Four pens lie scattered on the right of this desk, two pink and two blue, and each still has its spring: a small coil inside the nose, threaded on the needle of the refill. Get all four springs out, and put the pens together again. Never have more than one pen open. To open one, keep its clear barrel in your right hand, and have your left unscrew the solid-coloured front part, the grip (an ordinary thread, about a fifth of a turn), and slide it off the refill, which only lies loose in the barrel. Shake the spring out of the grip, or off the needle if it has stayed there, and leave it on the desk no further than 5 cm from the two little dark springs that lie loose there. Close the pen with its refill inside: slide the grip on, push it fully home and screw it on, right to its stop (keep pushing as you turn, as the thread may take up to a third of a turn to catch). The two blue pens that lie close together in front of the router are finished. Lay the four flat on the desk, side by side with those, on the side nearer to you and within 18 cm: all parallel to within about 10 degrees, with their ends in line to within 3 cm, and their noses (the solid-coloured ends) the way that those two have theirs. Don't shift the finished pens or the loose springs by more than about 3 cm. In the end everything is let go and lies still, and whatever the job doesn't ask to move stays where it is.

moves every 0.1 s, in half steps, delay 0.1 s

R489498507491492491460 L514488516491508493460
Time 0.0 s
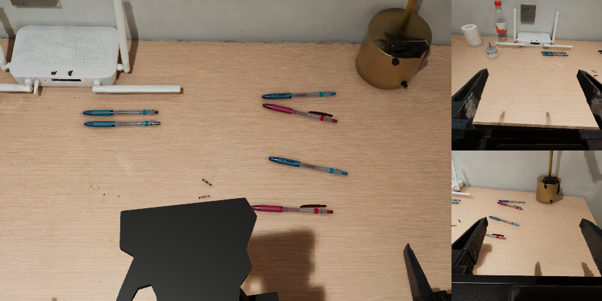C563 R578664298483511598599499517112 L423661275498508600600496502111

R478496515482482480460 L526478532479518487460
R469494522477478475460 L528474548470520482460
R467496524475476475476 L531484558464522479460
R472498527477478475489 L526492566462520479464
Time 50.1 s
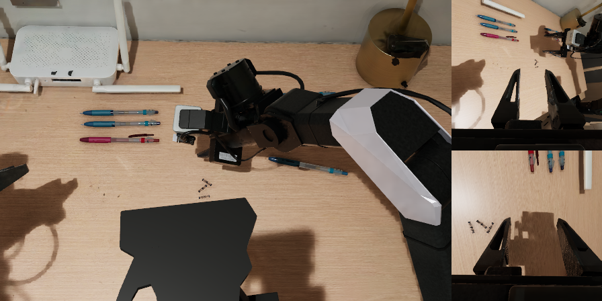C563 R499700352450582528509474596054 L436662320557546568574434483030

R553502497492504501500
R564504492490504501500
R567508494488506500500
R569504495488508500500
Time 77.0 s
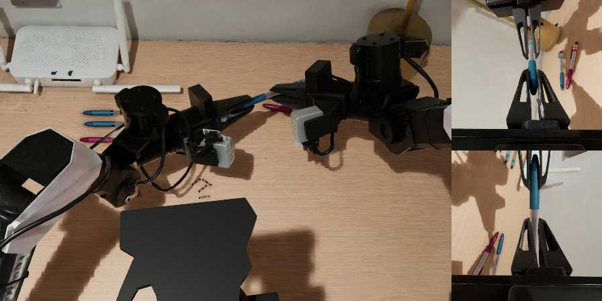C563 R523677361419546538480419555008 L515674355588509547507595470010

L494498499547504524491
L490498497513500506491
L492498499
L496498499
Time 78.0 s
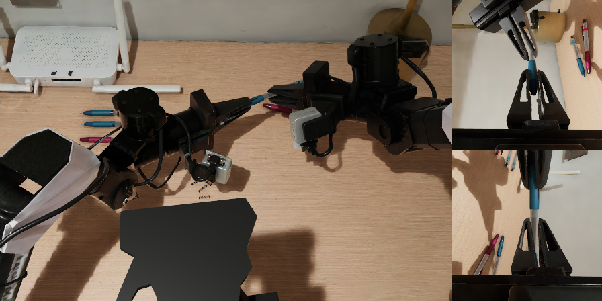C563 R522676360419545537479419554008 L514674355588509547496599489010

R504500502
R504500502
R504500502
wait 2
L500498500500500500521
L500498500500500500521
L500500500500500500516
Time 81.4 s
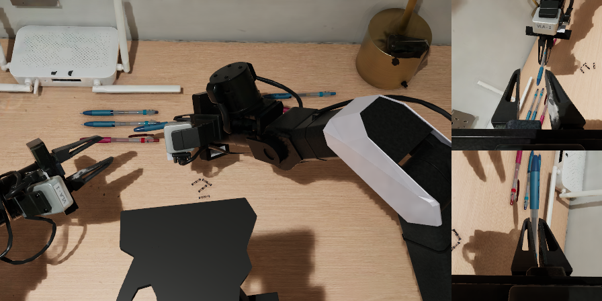C563 R481694354433564537487440579008 L461666330580510559541563434030

R445520489490506499493 L457486487481488488500
R442526493486510496493 L454488484472484484500
R439524490485510494493 L454488482470484482500
R441528487483510494493 L456484484470482480500
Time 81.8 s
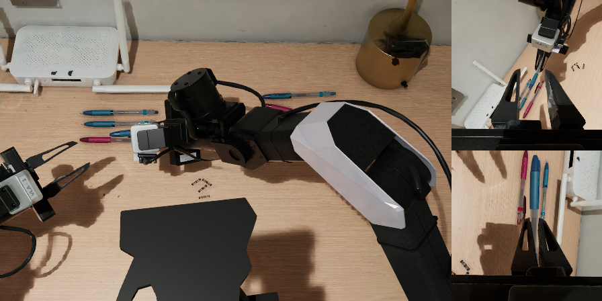C563 R472699353437569535490448585008 L453665327576513563553545428030

R451522490485510494493 L460486485470482480500
R454520494485510494493 L464488485470482482500
R461518493485510494493 L467488488472482482500
R465518494485510494493 L471486490472482482500
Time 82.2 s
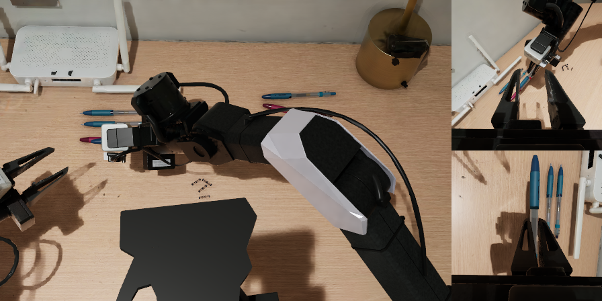C563 R465703352443576532495458591008 L447664324572517567564522426030

R470516494485508492493 L475488491472482482500
R474514497485508492493 L477486493472482482500
R476514497491506495493 L481488494472484482500
R478512497 L481488494472484482500
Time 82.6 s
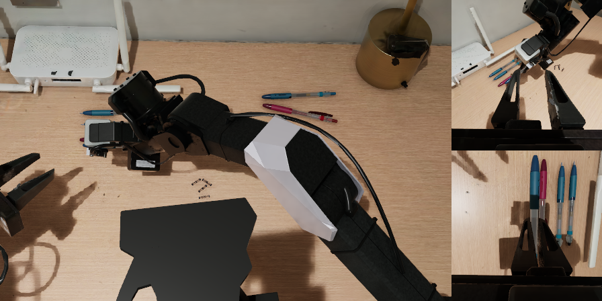C563 R461707351450582526499469595008 L443664323566524571574493433030

R481524494 L484488496476484485500
R485530494 L488488497481488488500
R489534495 L492490497485492490500
R491528495 L494494499489492493500
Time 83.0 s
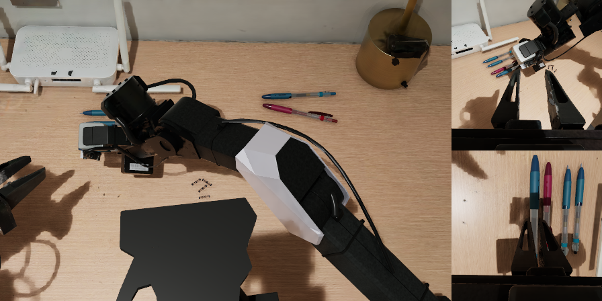C563 R459711351450582526499469595008 L441663322563530572578476442030

R493516495500498500514 L492494499481488488500
R495506495500498500512 L491496495472486482500
R495502495500500500509 L489494495470484482500
R495500495 L486492496470484482500
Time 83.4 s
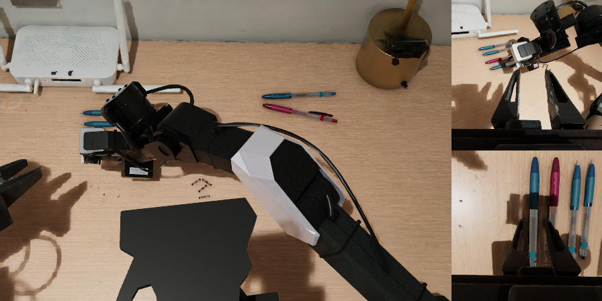C563 R458714351450583526499470595019 L439663321560536571579458455030

R495498495 L488492497470484482500
R495498495 L486492496470484482500
R497500496 L488492497470484482500
L486492496470482482500
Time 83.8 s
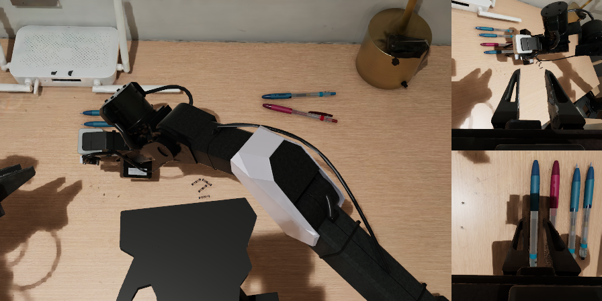C563 R458714350450583526499470595019 L437662320558544569576439475030

L490494499483490490500
L496496499496496498500
hold
hold
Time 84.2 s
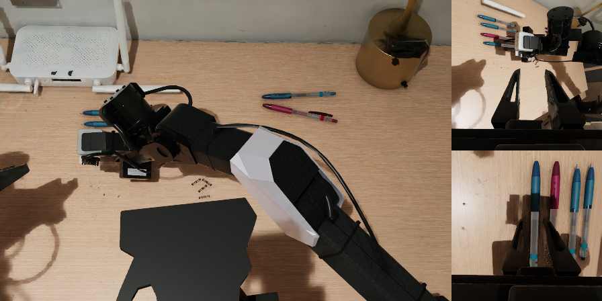C563 R458714350450583526499469595019 L436662320557547568574435483030

hold
R504472502502500502536
R508444503501500504536
R533436510499502504523
R554446519497504506505
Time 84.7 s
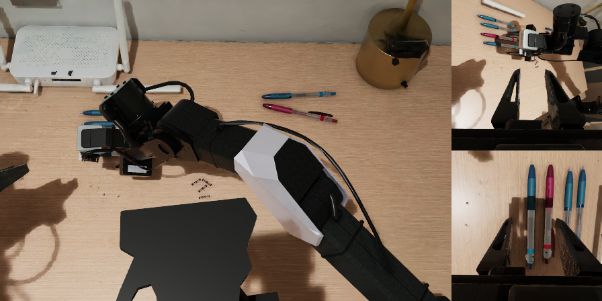C563 R459706350449581527500469595054 L436662320556547568574435484030

R574464523494506503500
R556482519494506499500
R555492515494504499500
R561496514492504499500
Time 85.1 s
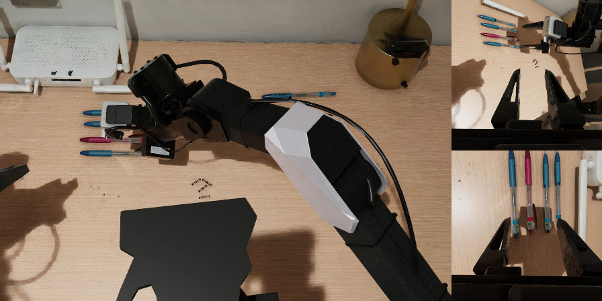C563 R469701354447581526504472596054 L436662320556547568574435484030

R580496522492506499500
R560490524496506501500
R558496517496504499500
R563498514494502499500
